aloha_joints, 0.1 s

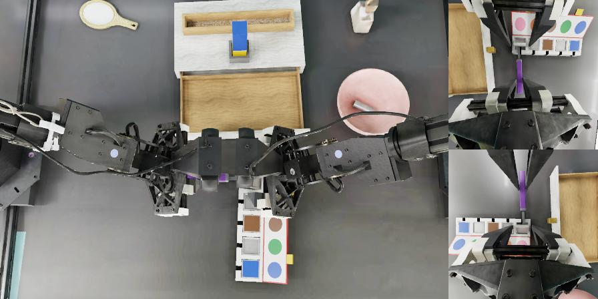R joints 5 14 34 -14 11 19, -32 -31 35, 0 53 -85, 100 -1 -1, 46. L joints -7 8 37 11 21 -19, -32 71 43, 2 -41 -91, -100 -3 0, 13. Camera -164 -9 804, 23 4 -97, 3 -100 -4
[-0.122, 0.144, 0.650, 0.200, 0.364, -0.323, 0.20, 0.094, 0.244, 0.591, -0.236, 0.187, 0.330, 0.70]

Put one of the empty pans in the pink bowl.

[-0.122, 0.144, 0.650, 0.200, 0.364, -0.323, 0.00, 0.094, 0.244, 0.591, -0.235, 0.187, 0.330, 0.34]
